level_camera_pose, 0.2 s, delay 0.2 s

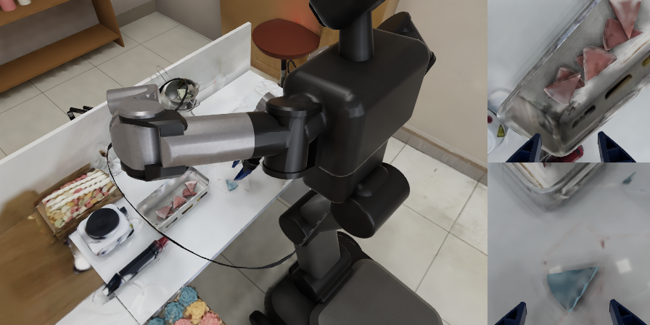R -26 927 715, -48 87 -9, -13 4 99, 55. L -266 808 632, 0 100 0, 100 0 7, 37. Camera 1011, 0 77 63, 100 0 0
R493732429452587491487504599055 L434702408500600500600500507037

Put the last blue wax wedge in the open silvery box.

R493745427444583502506501600056
